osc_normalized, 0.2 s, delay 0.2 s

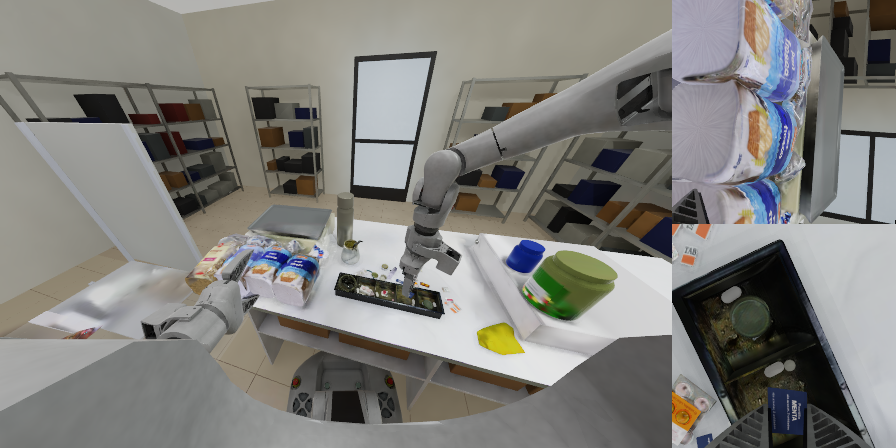R 170 -205 53, 0 0 -100, -77 64 0, 20. L 121 251 187, 93 -1 -36, 36 1 93, 119. Base. Camera -227 25 568, 84 0 -54, 0 -100 -1

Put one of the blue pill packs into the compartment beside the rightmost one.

[-0.006, 0.007, -0.036, 0.002, 0.006, 0.085, 0.72, 0.000, 0.000, 0.000, 0.000, 0.000, 0.000, -0.99, 0.000, 0.000, 0.000]
